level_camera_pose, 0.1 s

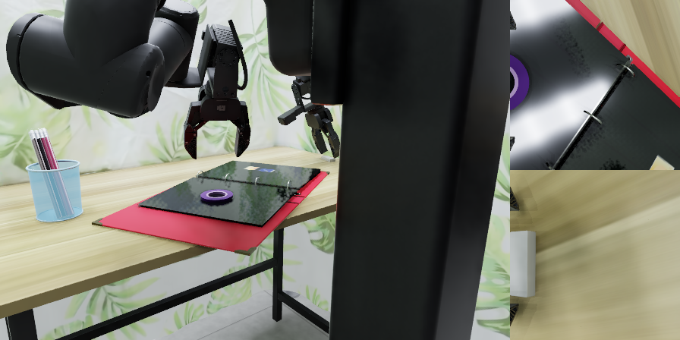R 247 249 1213, 36 92 14, -36 0 93, 75. L -83 165 783, -12 88 46, 97 0 24, 86. Camera 269, 0 24 97, 100 0 0
R562562553536592514464500593075 L479541446488588546597500524086

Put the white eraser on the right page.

R562564553536592514464500593076
